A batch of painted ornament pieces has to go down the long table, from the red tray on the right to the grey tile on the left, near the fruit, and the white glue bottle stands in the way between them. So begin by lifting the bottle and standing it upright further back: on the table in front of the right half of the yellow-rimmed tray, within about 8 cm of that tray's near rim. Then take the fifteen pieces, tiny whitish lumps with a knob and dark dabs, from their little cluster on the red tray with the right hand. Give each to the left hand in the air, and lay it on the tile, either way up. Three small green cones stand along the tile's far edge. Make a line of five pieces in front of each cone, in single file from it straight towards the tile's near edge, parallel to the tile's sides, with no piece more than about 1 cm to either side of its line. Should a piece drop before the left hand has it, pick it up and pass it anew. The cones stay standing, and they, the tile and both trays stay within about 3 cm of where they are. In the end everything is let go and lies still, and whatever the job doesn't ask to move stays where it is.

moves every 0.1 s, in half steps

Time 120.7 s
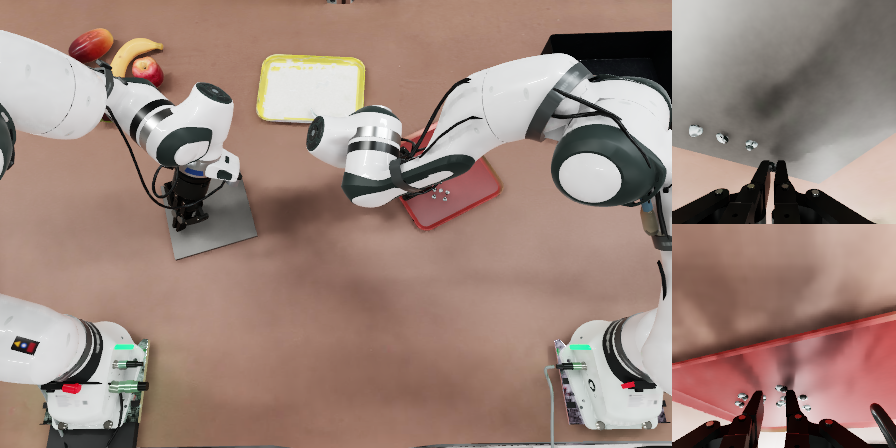C570 R553757372570571505489503599022e590635329 L407755343460582459572500430008e390602314

R492512510 L502510502
R494506504 L504500506
R496502500 L504496506
L502494504
L500494500
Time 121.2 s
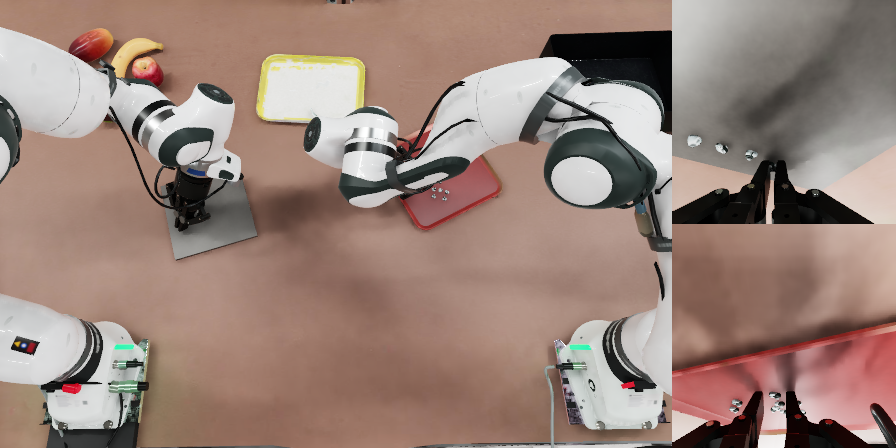C570 R552758374571571507489502599022e589637329 L408757344460582459572500431008e390603316

L498496498
L498496496
L496496498
L496496498
L496496498
L498496498
L498496496
L498496498
L498496498
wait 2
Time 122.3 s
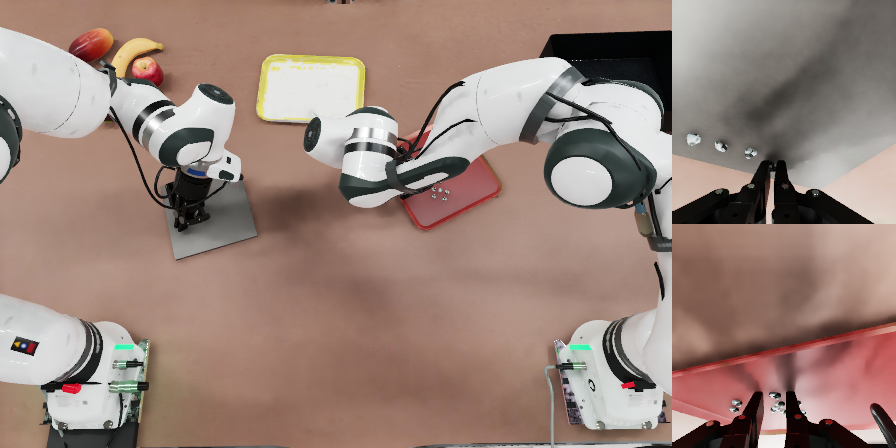C570 R552759374571570507489502599022e589637329 L407757343460582459572500431008e391603316

R500502498498500500478 L500496500500500500514
R500502498498500500478 L500496500500500500509
R500502498498500500479 L500496500500500500509
R500502496498500500492
R500498496498500500492 L500490500
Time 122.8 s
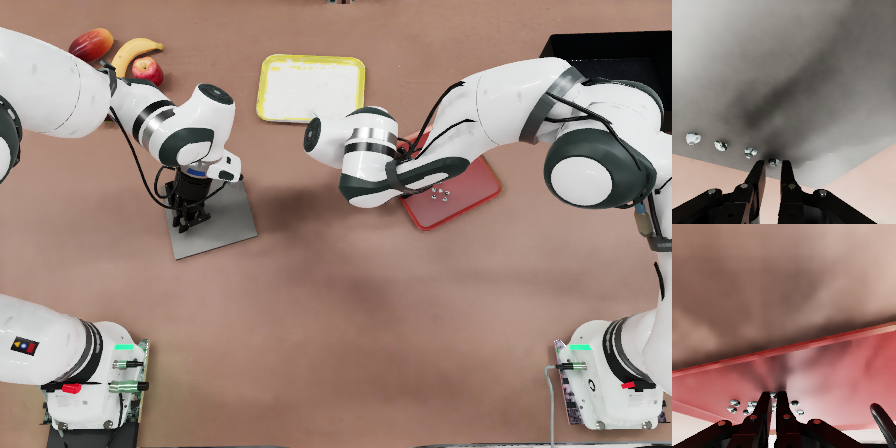C570 R552759374571570507489502599008e589637329 L407757343460582459572500431017e390603315

R500494498498500500492 L500484500
R498470496 L508462504498500496500
R494446496498502502492 L518442506498498494500
R474412496498502514492 L550420514490494480500
R454380498496502526492 L580406520482490464500
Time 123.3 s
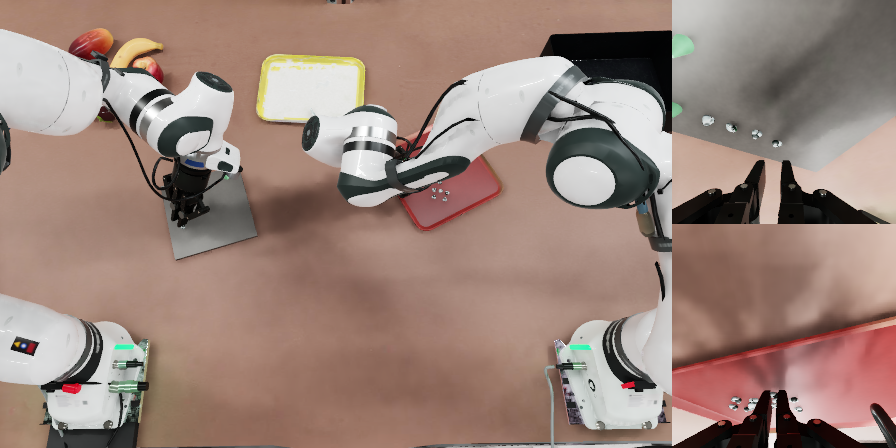C570 R551757374570571507489501599008e589636329 L408751345460582458573500431017e390601312

R428364496494504550492 L612404533472482442500
R410364493492504570492 L630410545464478428500
R406374489491504586492 L640422555459474416500
R410384485493504592492 L648430561457472410500
R412394481493504594492 L658440565455470406512
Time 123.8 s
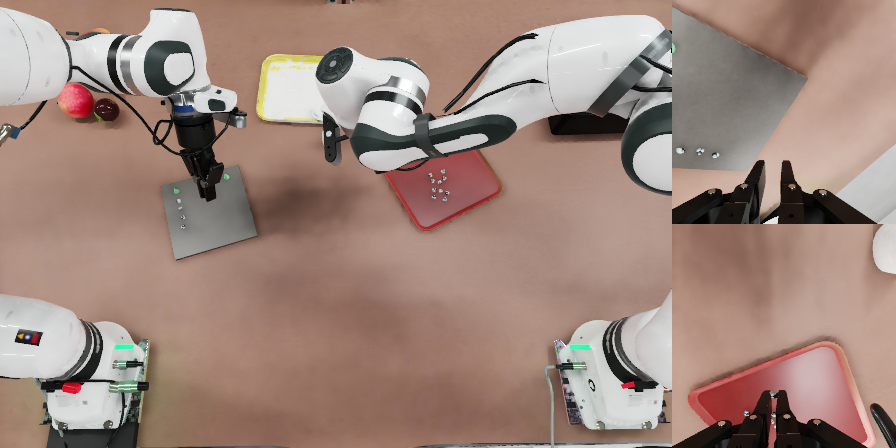C570 R526737375525597502492500600008e604618326 L433729352507578438571453448017e385600312

R414402479495504594492 L666450569453470404512
R410408479495504594492 L670454573451470404512
R408412481497504594492 L670454575451470402500
R408416483497504592492 L668452577451470402500
R406422487497504590492 L664448579453470404500
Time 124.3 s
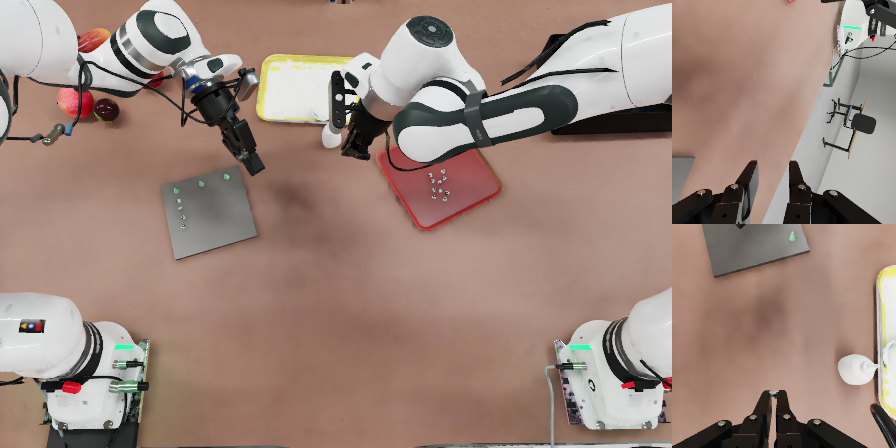C570 R502720373460592498496500600008e620609324 L462717360554540426538410479029e380613330

R416434491500504576492 L642454575461472416500
R418446494498504568492 L624458571466474426500
R436466496496502548492 L592470559476480446500
R454478496496500532492 L566478548484484460500
R474488500496500518492 L548486542490486474500
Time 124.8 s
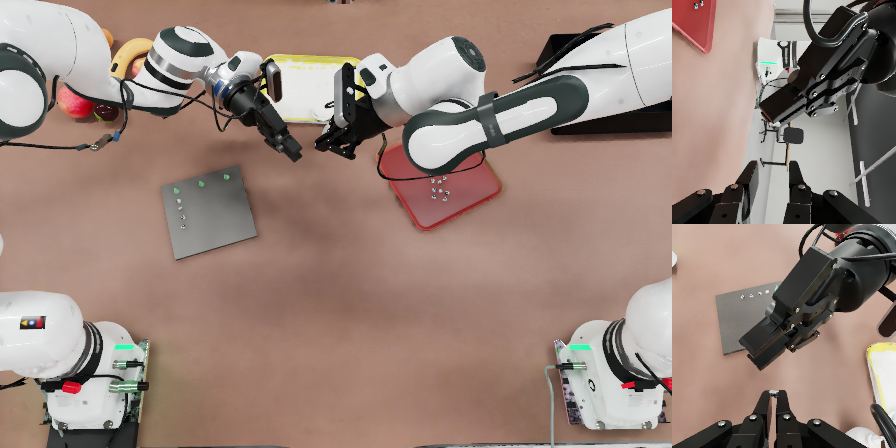C570 R490714372431573499499500600008e628615333 L480711366568506427507400498029e379629343

R484488502500498508492 L538488536494488482500
R492484504 L532492532496490486500
R496482504 L532496528498490488500
R498484502 L528500528496490490500
R500488502 L526502528496490490500
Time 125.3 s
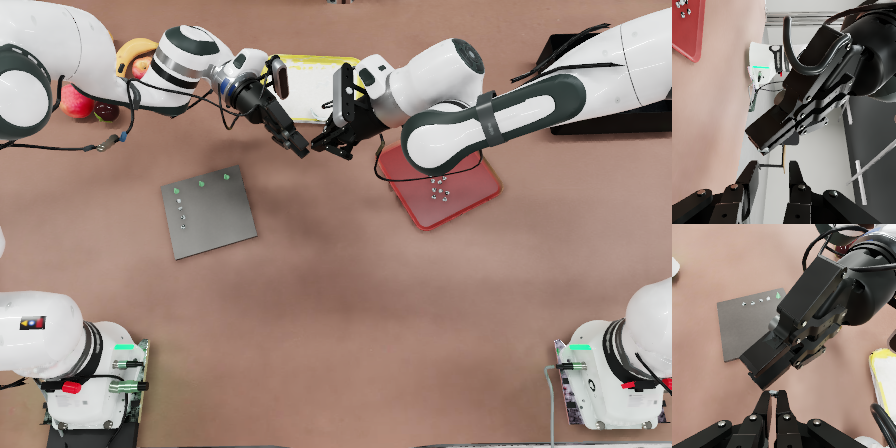C570 R488713372430571498498501600008e628617335 L483709367569504427504400498029e379631344

R500488502 L522506528496490490500
R502490502 L520506528496490490500
R502492502 L518506528496488492500
R504496502 L518506528496488492500
R506498500 L514508524496490492500
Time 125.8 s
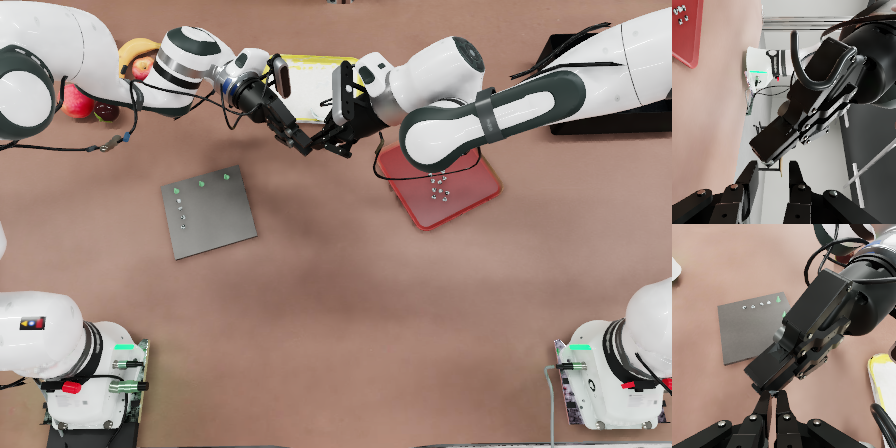C570 R488712372429570498498500600008e628617334 L485709368570503429503400499029e380632344

R506500500 L510508518498494494500
R506500498 L506504512500496496500
R506502498 L502500506
R506504498 L500496502
R504504498 L498496498
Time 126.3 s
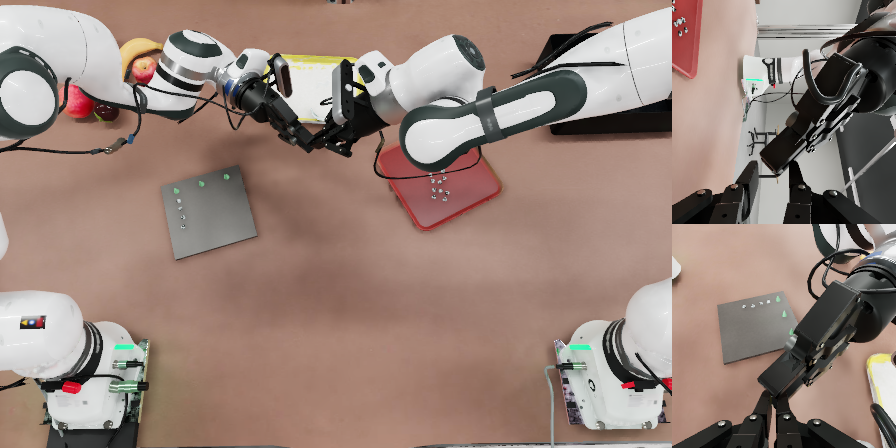C570 R488711373429571499497500600008e628616334 L486710371572499431500400501029e379636346

R504504498 L498496496
R504504500 L498498496
R504504500 L498500496
R504504500 L498500496
R504504500 L498500496
L498500496
L498500496
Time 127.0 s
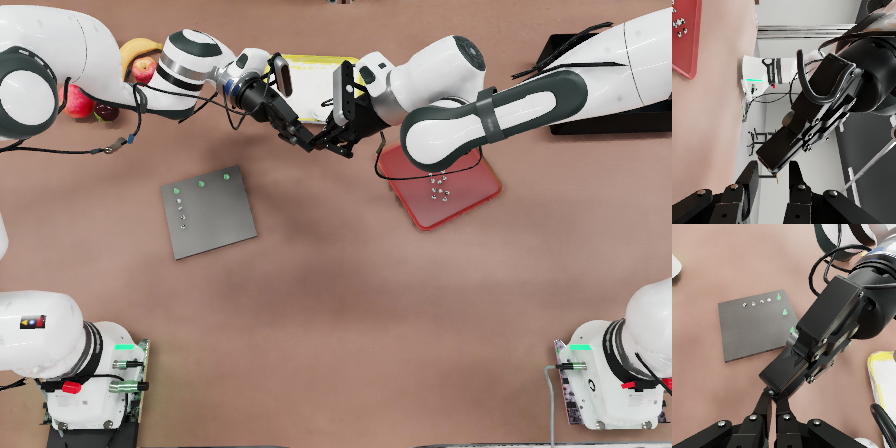C570 R488712372430571498497500600008e628616334 L486710371572499431500400500029e379635346

L498500496
L498500496
L498500494
L498502494
L498502494
L498504496
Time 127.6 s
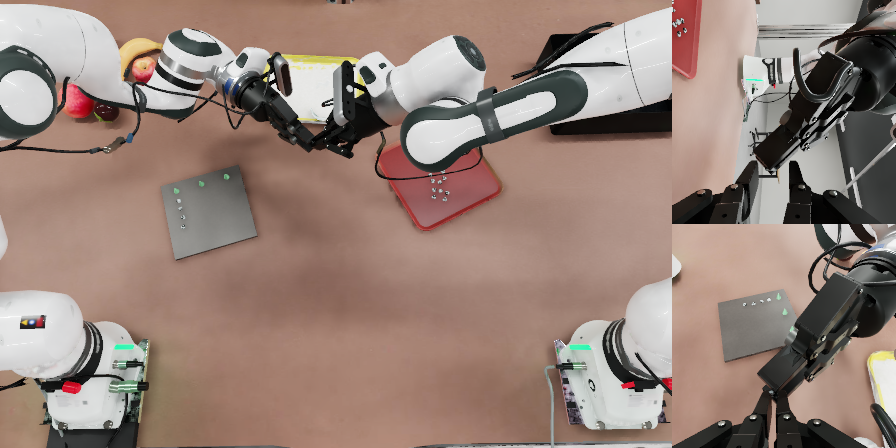C570 R489712372430571498497500600008e628616334 L486709371572500431500400500029e379635346

L498504496
hold
hold
hold
hold
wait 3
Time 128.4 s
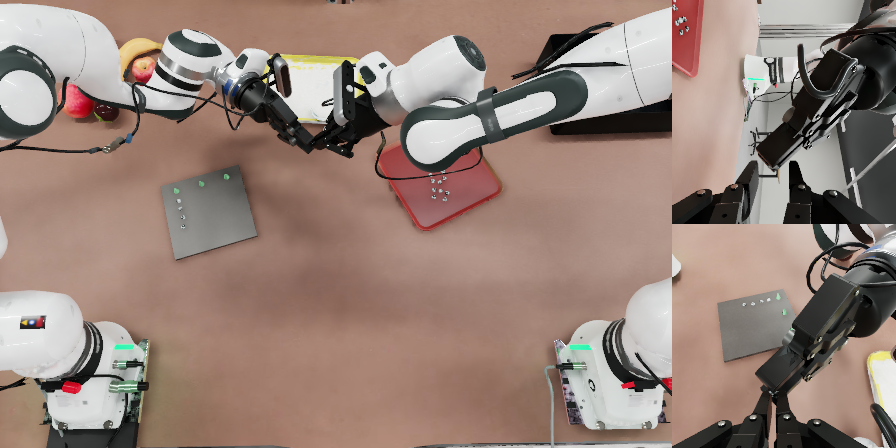C570 R489712373430571498498500600008e628616333 L486710370572500431501400500029e379634345

L500500500500500500471
L500500502500500500471
L500500502500500498471
L500498502500500498486
L500500502500500498491
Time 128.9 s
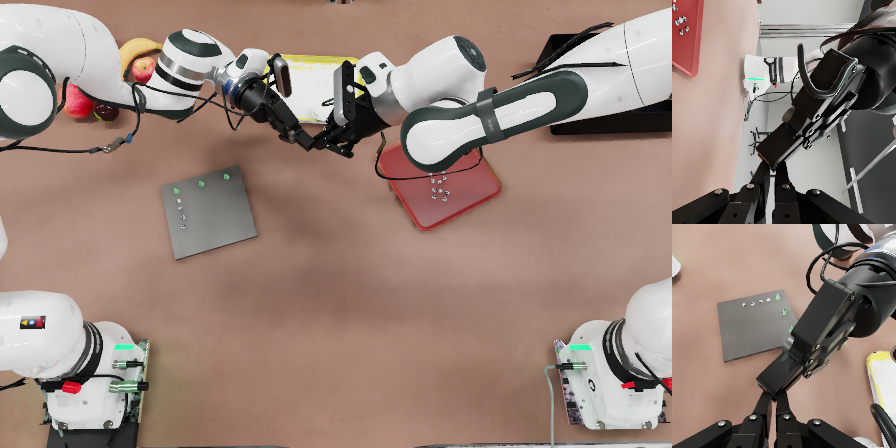C570 R489712373429571499498500600008e628616333 L486710370572501431501400500009e379634345

L500500502500500500491
L498500502500500500491
L494500502
R498500500500500500514 L494500502
L494500502
L494500502
R498500500500500500490 L494498500
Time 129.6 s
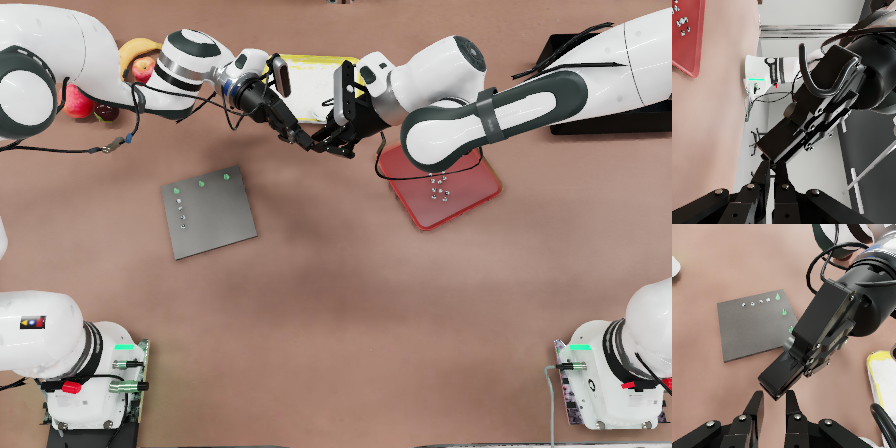C570 R489712373430571499498500600021e628616333 L486710371572501431501400500008e379634345

L496496500
L498496498
R498500498500500500512 L498496498
R500500498500500500513 L496496498
R514504496500500500512 L482500496
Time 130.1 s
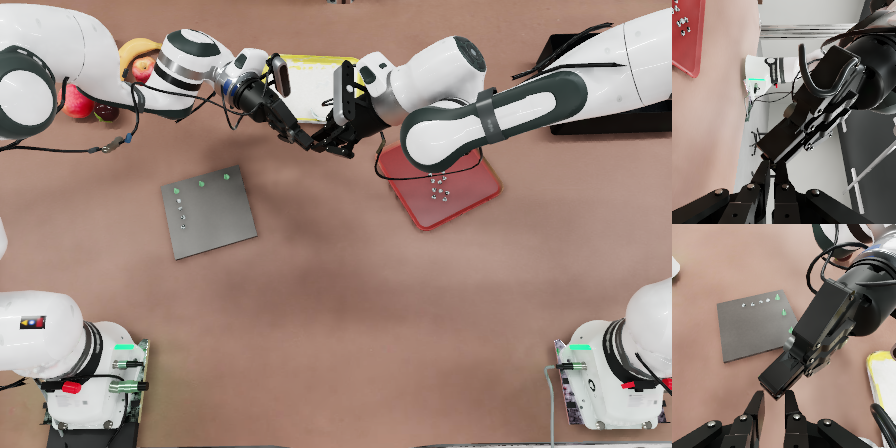C570 R488712372429571499498500600021e628616333 L486710371572501431501400500008e379634345

R528506498 L468504492
R564516496504496488500 L430516476504504510492
R594524495510490480500 L398528461510508522492
R624534489518480460500 L368538445520516542492
R644540483526472442500 L350542433530520556492
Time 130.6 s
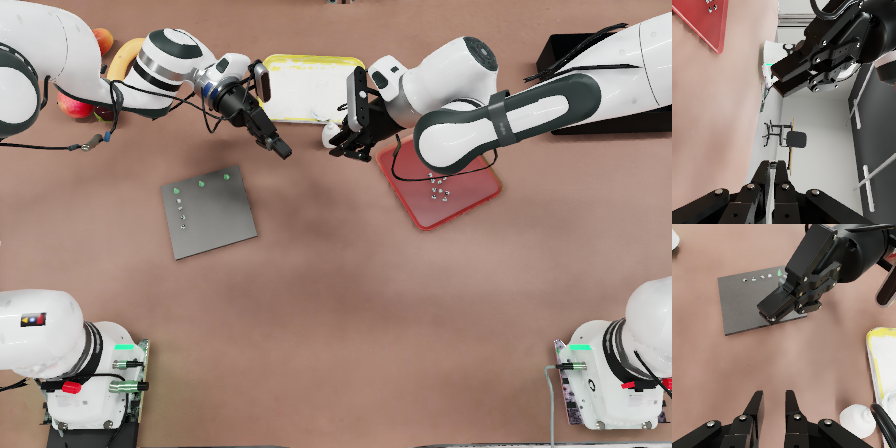C570 R500717372438578498494497600021e630612329 L471715367568512428512401494008e376627341

R654544483534466426500 L344544425538524572492
R658546487541464416500 L344548421542526582492
R658544489545464412500 L348552419545526590492
R652540489545464412500 L350554417545526592492
R648544485543464414500 L352562419547526590492
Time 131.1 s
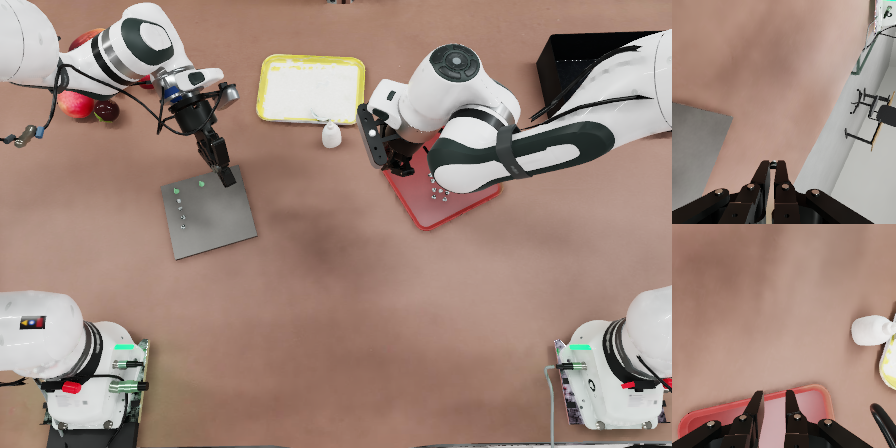C570 R527727369484598511466485593021e623600311 L440725354536558427554423465008e378607322

R646552485541462414500 L350568419547526588492
R640570485537462414500 L356580425547526588492
R634584485535462416500 L362586429547526586492
R610592487530464420500 L390586443544524580492
R586600485526464422500 L416582457542524572492
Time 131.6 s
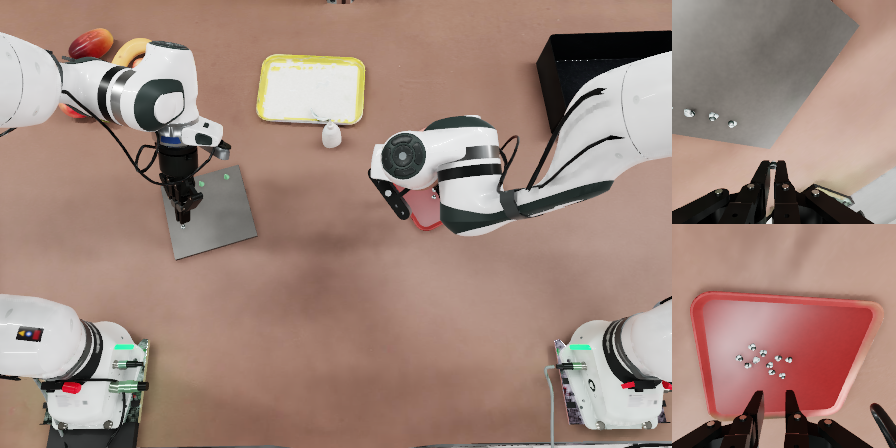C570 R554736367532586539439487578021e615600307 L413740340482582445574474438008e384596305

R550596488520470436500 L452564478534518554492
R524590492514476448500 L480552494526514540492
R502570500506484466500 L498536506518508522492
R494552508500490478500 L508528514510504512492
R492536510498492488500 L510524516506500506492
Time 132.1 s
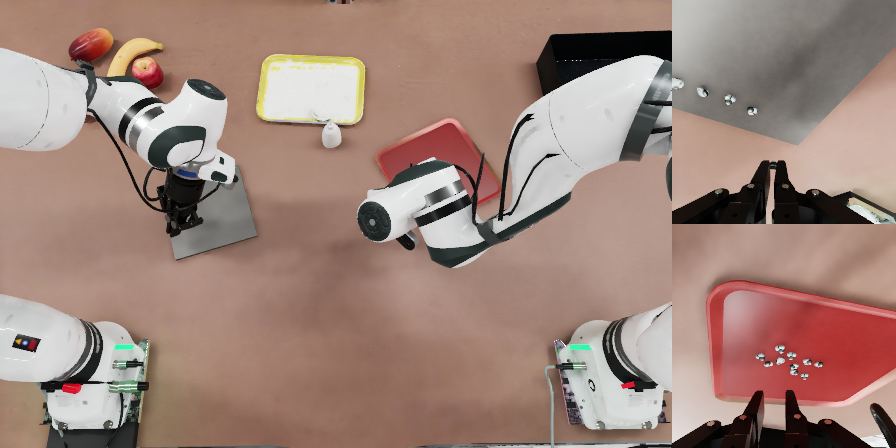C570 R559747364548572550430497571021e604608314 L408746336461582457572498431008e388596304

R494524510498494492500 L510522514
R496520506498494492500 L512522514
R496520502498494492500 L512522514
R496522500496494492500 L512518512
R496522498496494494500 L512512510
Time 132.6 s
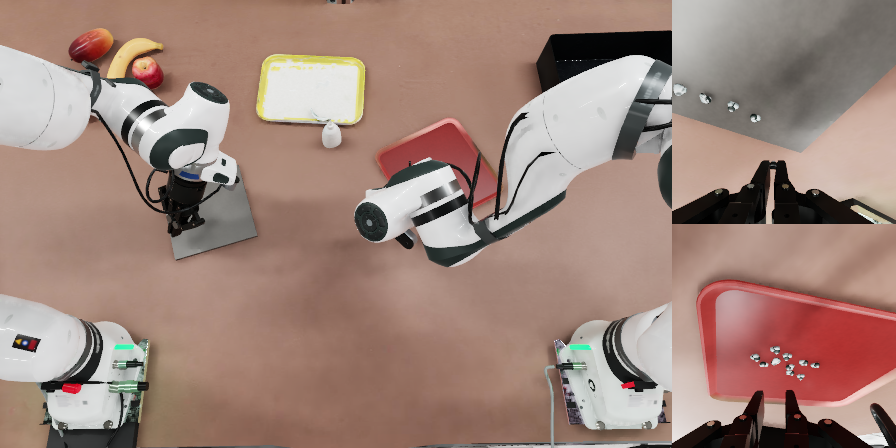C570 R559748365549571551429498570021e603610316 L408748337460582458572500431008e388597306

R496518500496496496500 L512506508
R498512500 L508500506
L502498502
L498494500
R500494502 L496494498
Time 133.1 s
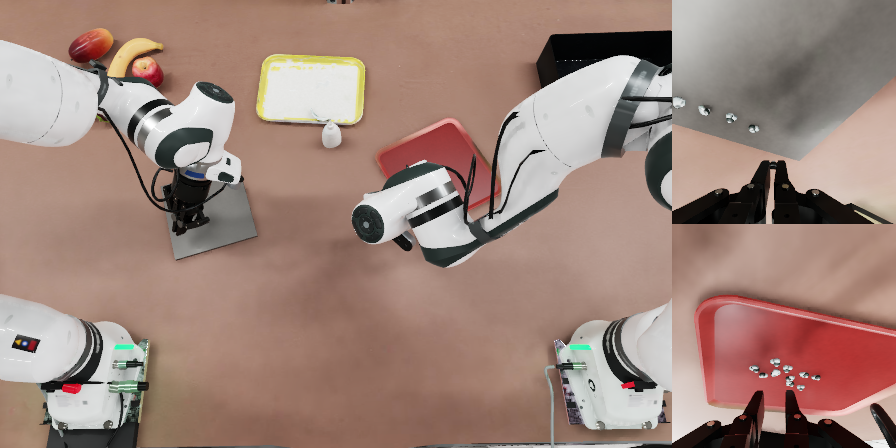C570 R558750365549571551428500570021e602612318 L410749338460582459572500431008e389599308

R502494500 L496494498
R502494500 L496494498
R504494500 L496494498
R504494500 L496494498
R504494500 L496494498
R504494500 L496494498
R504494500 L496494498
R504494498 L498494500
R504496498 L498496500
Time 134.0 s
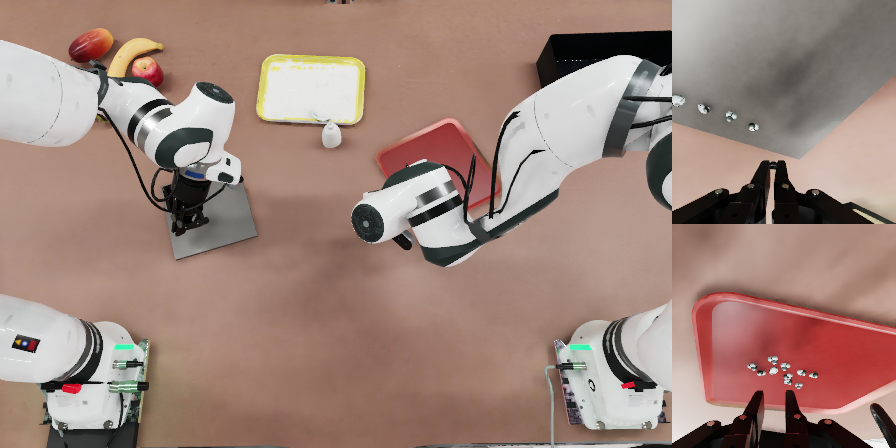C570 R558750366549571551428500569021e602612318 L409749338460581458572500431008e389599308

R504498496 L498496500
R506500496 L498496500
R504504496 L498498500
R504506496 L498502500
R500514498498500500500 L498512498
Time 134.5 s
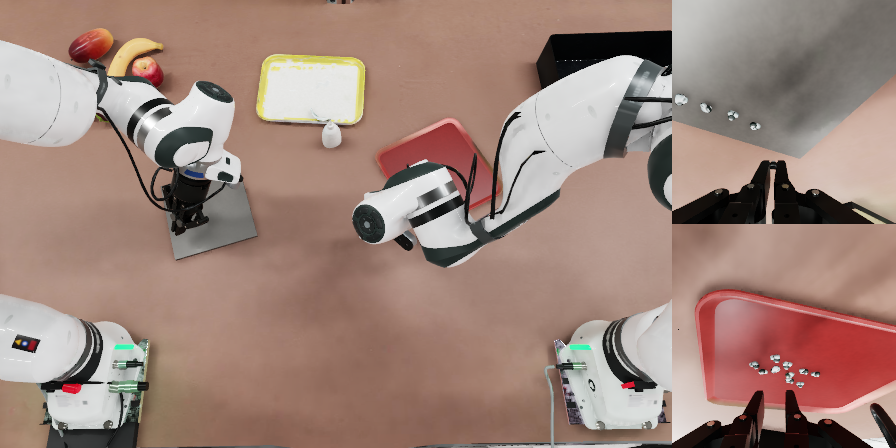C570 R559749366549570551428500569021e602612317 L409748338460582459572500431008e389598308

R498522498 L498522498
R498530500496500498500 L498530498
R496540500 L500538496
R494546500 L502542496
R492546502 L506546496
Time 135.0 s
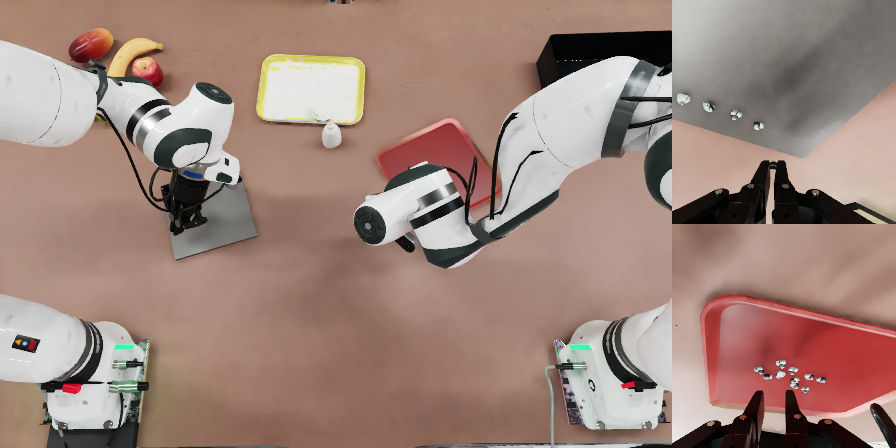C570 R560751365550570550428502569021e602612318 L408749338459581459572501431008e389598308

R488542504 L508548496
R486534506 L508548496
R482530506 L508546498
R480528508 L508544498
R480528508 L510540498
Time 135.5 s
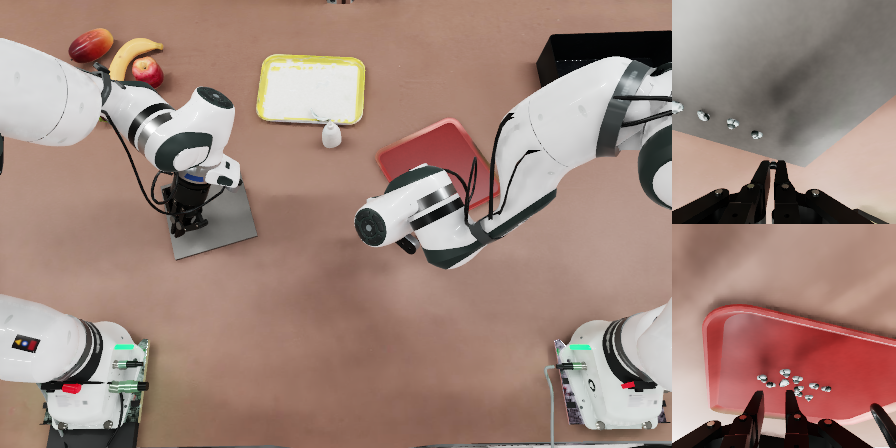C570 R560754364550570550427503569021e602614319 L408752338459581459572501431008e389600310

R482530506 L510536498
R482532506 L510534500
R482532506 L510532500
R480532506 L510530500
R480532506 L510526498
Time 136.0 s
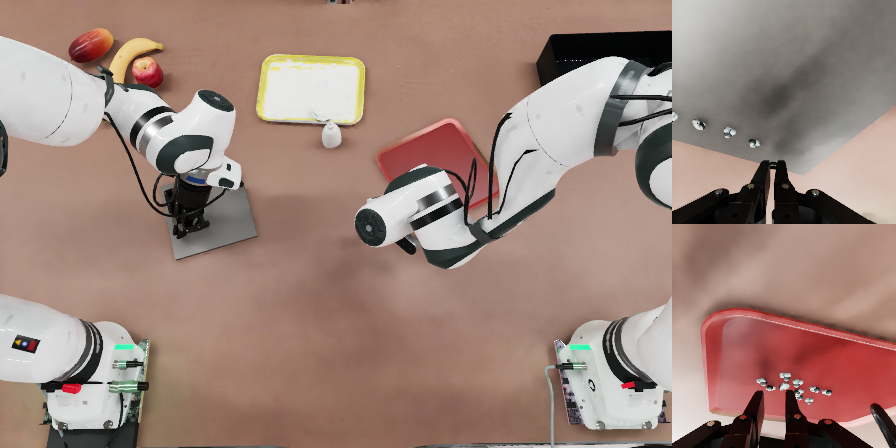C570 R561755365550571550427504568021e601614320 L408755338460582459572501431008e390601312

R480532506 L506520498
R480532506 L504510502
R480530506 L504502506
R480528506 L502496506
R480526504 L502494504
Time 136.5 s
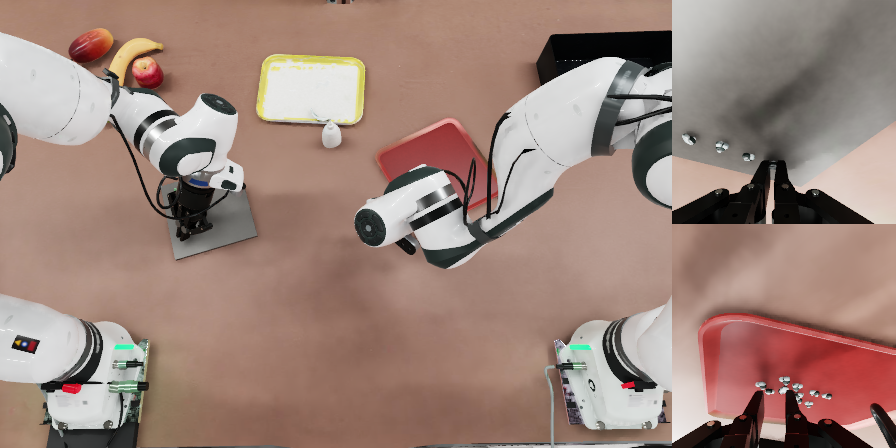C570 R560756365550571550427504568021e601615321 L409757338460582458572500431008e390602314

R480526504 L500494500
R482524504 L498494498
R488520502 L498494498
R494510502 L498494498
L498494498
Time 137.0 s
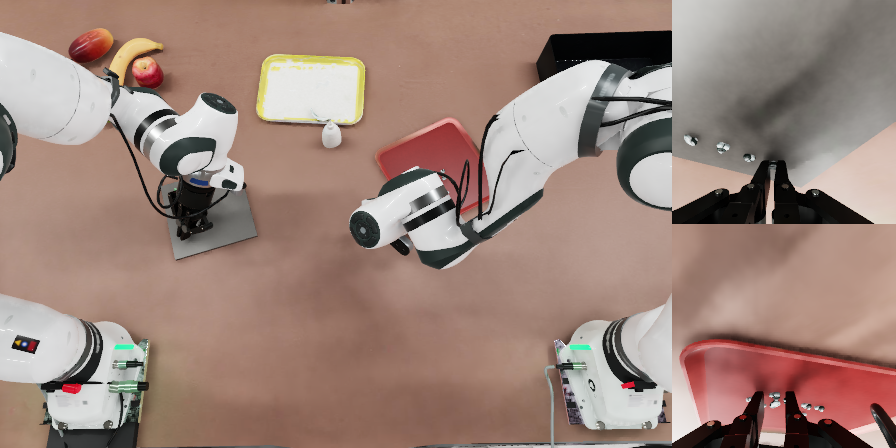C570 R558759365550571550428502569021e599618322 L409757338460582459572500431008e390602314

L498494498
L498494498
L498494498
L498496498
L498496500
L498496500
L500496500
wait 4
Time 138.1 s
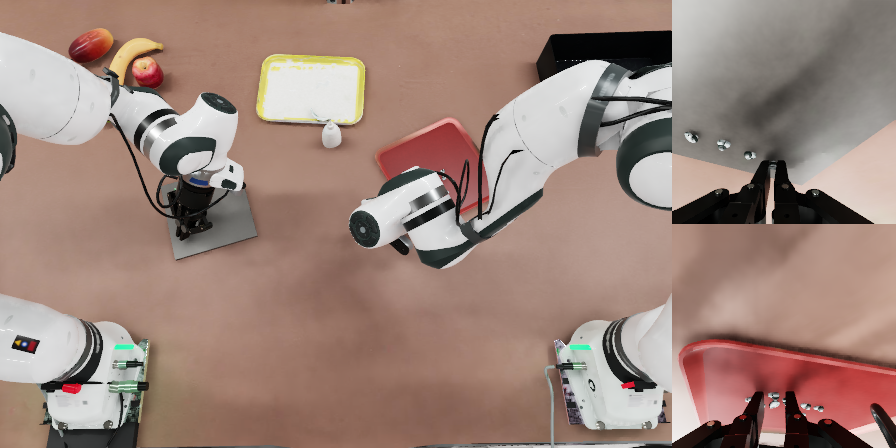C570 R558759366550571550428502569021e599618322 L409757338460582458572500431008e390602314

hold
hold
hold
R502502498498500498479 L500500498500500498514
R502502498498500498479 L500500498500500498509
R502502498498500498480 L500500498500500498509
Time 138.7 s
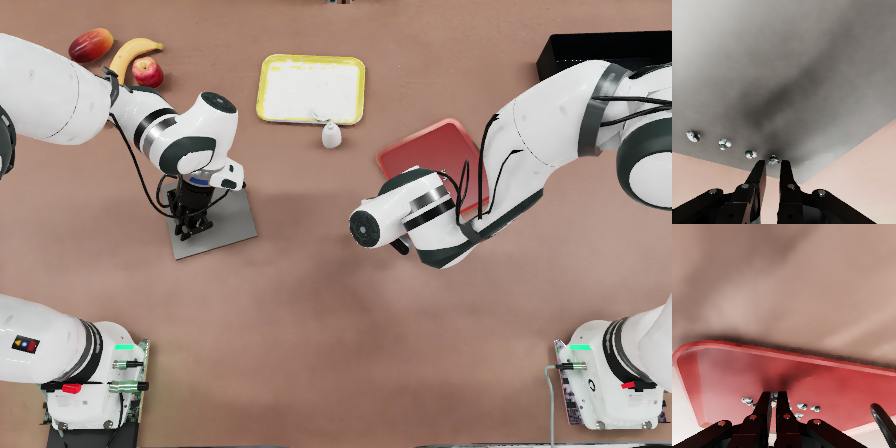C570 R558759366550571550428502569008e599618322 L409756338460582459572501431016e390602314

R504502496498500498492
R504496496498500498492 L498494496
R504492496498500498492 L498488496
R500468498 L506466500
R498446498498502500492 L514444502496500494500
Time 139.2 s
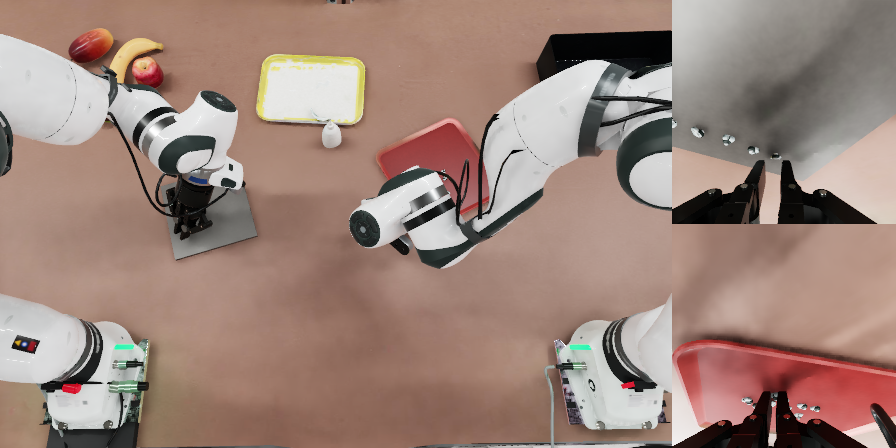C570 R558758366550571550427502569008e599617321 L409754339459582459572501431017e390601312

R476412500494506510492 L540422512490494482500
R456382502490512522492 L566408526484490468500
R424368506482520542492 L594408547474484450500
R404366511478526556492 L614416559468478436500
R388378515474532570492 L626426569462474424500
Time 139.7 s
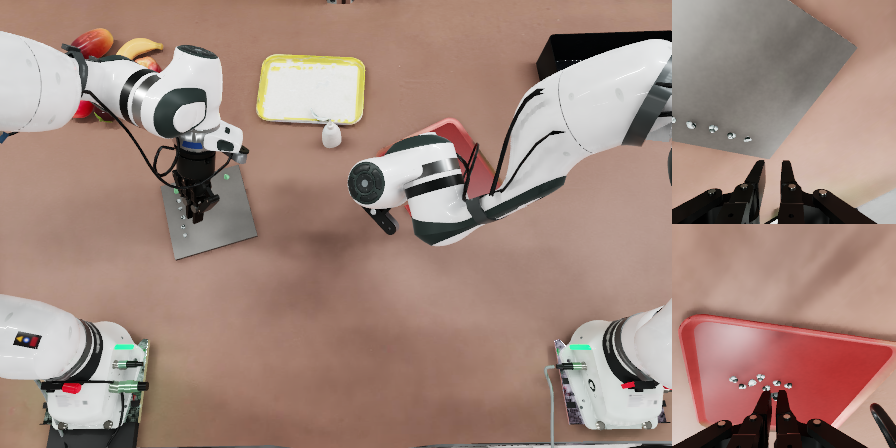C570 R548746366539583539434496575008e607609317 L421739342479584449574480436017e387597306

R380392517470534578492 L634436573458474420500
R374404515468536582492 L640444575457474416512
R372410515466538582492 L648454579455474414512
R370414511464538582492 L652460581453472414512
R366416507464538582492 L654460583451472412500
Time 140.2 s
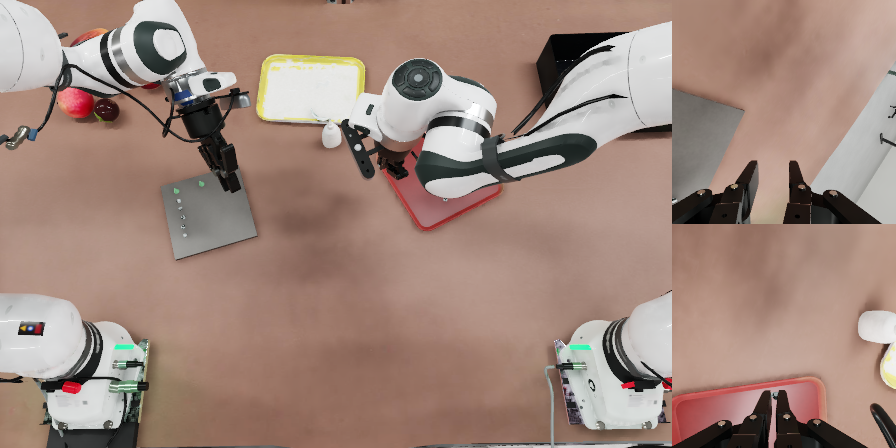C570 R522728371488598513463484591008e619603315 L447722353533564431558428461029e382603318

R362418505461536584492 L653458587451472412500
R356426499461536584492 L651456589453472412500
R360434497462532582492 L639458587457474416500
R362440497462530578492 L629460585458474420500
R384452495466522564492 L604472573466478436500
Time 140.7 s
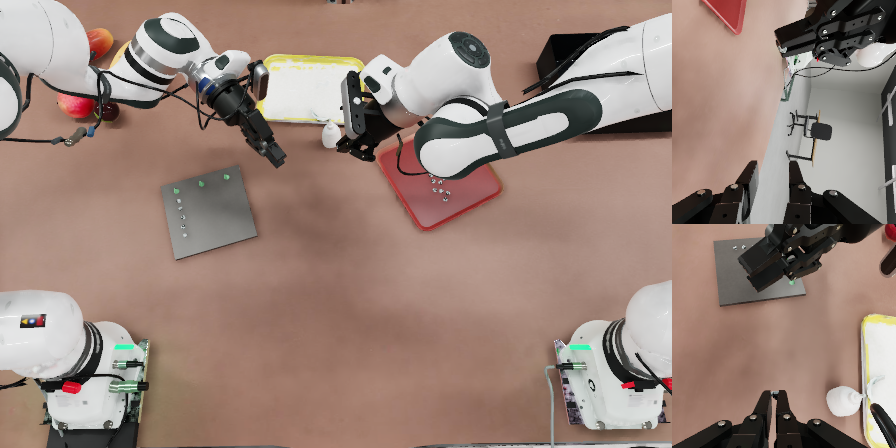C570 R500716373443582503492490599008e627609325 L473712363565520427519402490029e378620336

R402460495472516550492 L584482565474482448500
R428470496480508532492 L558492552482488466500
R444472498486504520492 L542496542488490478500
R460472498492502510492 L532500536492492486500
R468472498494500506492 L530504530494492490500
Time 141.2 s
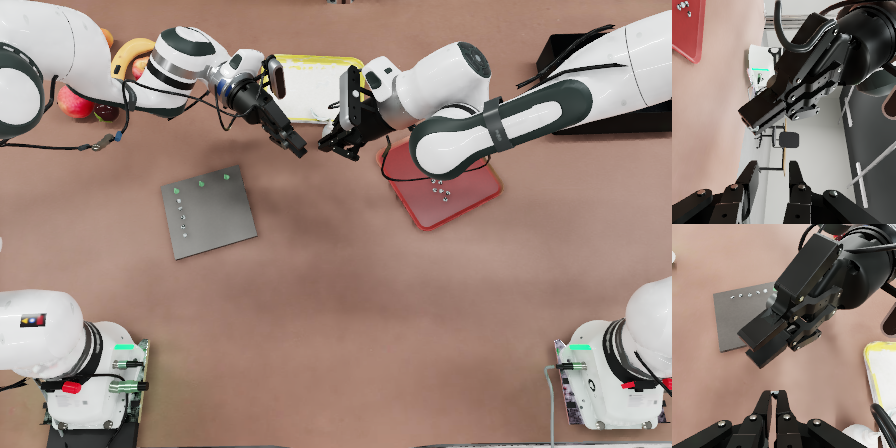C570 R492715373431572500498498600008e630617335 L482709367570504429503400498029e377630343

R472474496496500504492 L528508528494494492500
R474476494496498504492 L526512526494494494500
R476478494 L522516526494492494500
R476478494 L518518526494492494500
R478482496 L516518528492492496500
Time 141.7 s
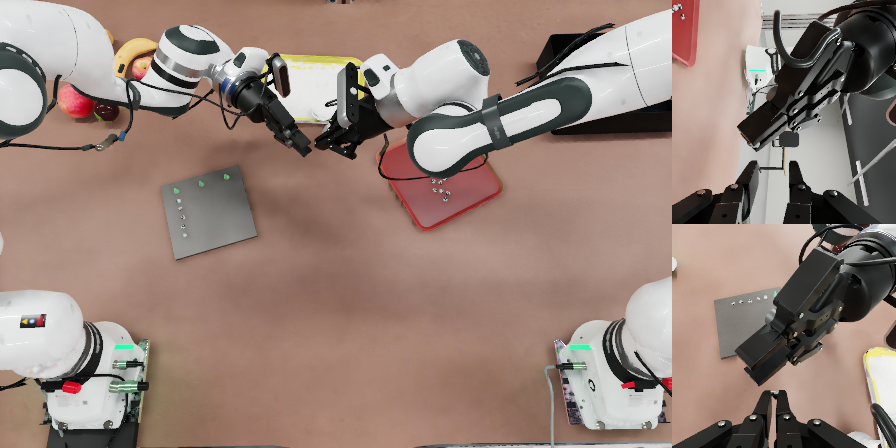C570 R490712373429571500499498600008e630617334 L484707367569504428502400497029e378631344

R486490496 L514518528494492496500
R494498498 L514518528494492496500
L514518528494492496500
R502504500 L512520524494492496500
L510518518494494498500
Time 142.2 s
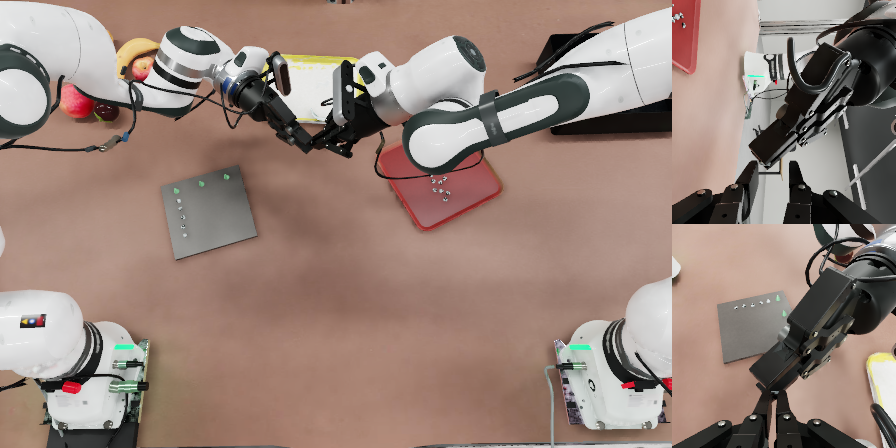C570 R488711372429571499498499600008e629617334 L486709370571501430501400499029e378633345

L506514510
L502504504
hold
L500494498
L498494498
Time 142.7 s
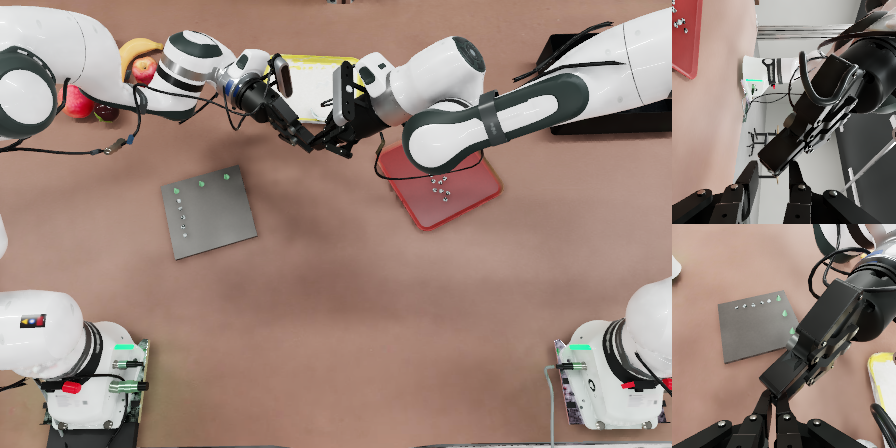C570 R488712372429571498498500600008e629617335 L487710371572499431499400501029e378636346

L496496496
L496498496
L494498496
L494498496
L494498496
L496498496
L496498494
L496500494
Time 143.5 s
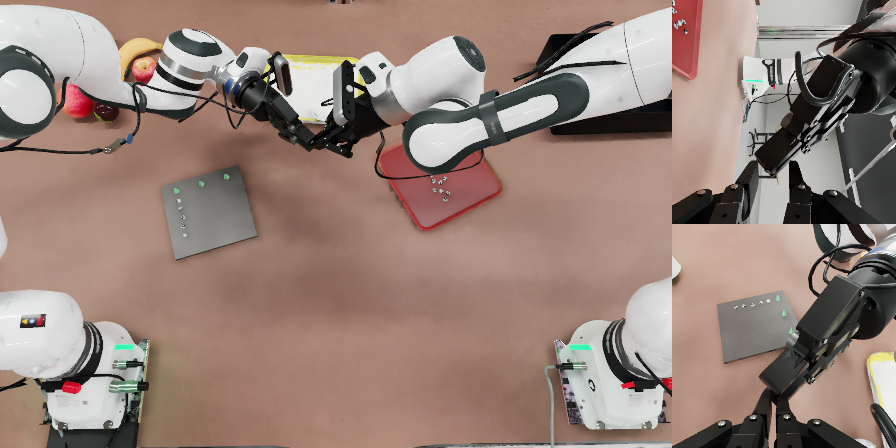C570 R488712373429571499498500600008e629617335 L487710371572500431500400500029e378636346

L496502494
L496504494
L498504496
hold
hold
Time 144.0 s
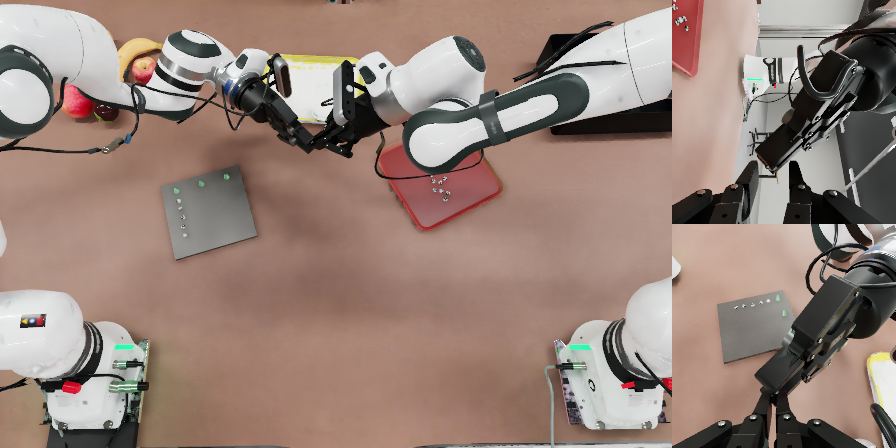C570 R488712373429571499498500600008e629617335 L486710370572500431501400501029e378635346

hold
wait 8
L500500500502500498471
L502500500502500498471
L502500500500500500471
L500500500500500500486
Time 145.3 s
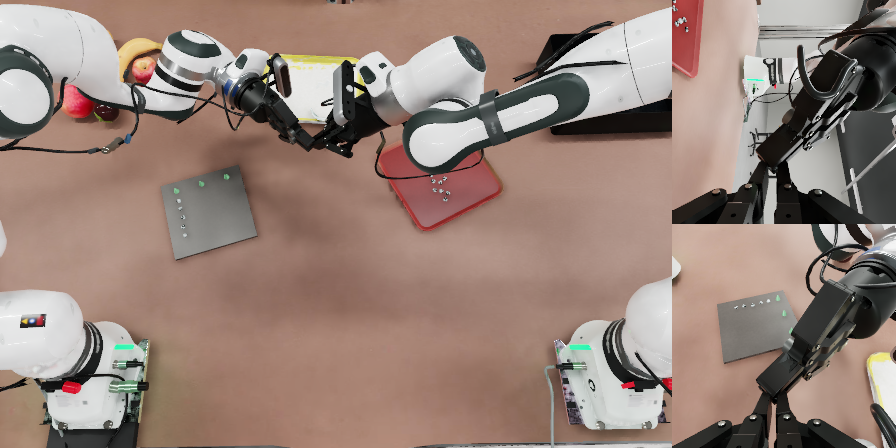C570 R488712373429571499498500600008e629617335 L486710370572500431500400500012e378635346

L500500500500502500489
L500500500500502500489
L498500500500502500489
L494500500
R500500498500502500514 L494500500
L494500500
L494500500
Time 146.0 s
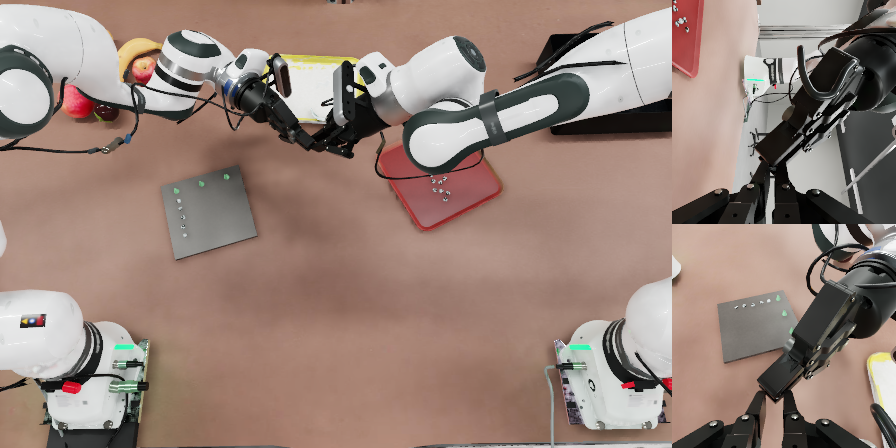C570 R488712372429571498497500600020e629617335 L486710370572500431500400500009e378635346

R500500500500502500490 L494500500500502500491
L496498500500502500491
R500498504 L496498498500502500491
R502500500498500498511 L496500500
R502500500498500498512 L496500502
